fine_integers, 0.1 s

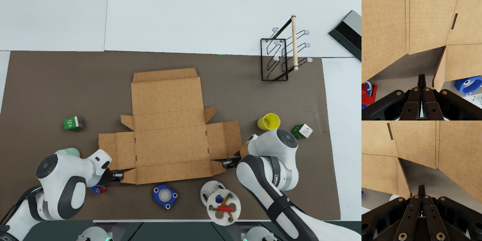R 372 -214 48, -33 30 -90, 3 -95 -32, 0. L 317 253 52, -26 -32 -91, 20 -94 28, 1. Camera 458 11 882, 15 -2 -99, 1 -100 2
37200,-21416,4836,-27789,-1186,4683,0,31723,25257,5247,27952,2228,-4135,60

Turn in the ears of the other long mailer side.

38317,-18660,8077,-27910,-868,4616,0,33681,22138,8082,27538,2379,-4061,5
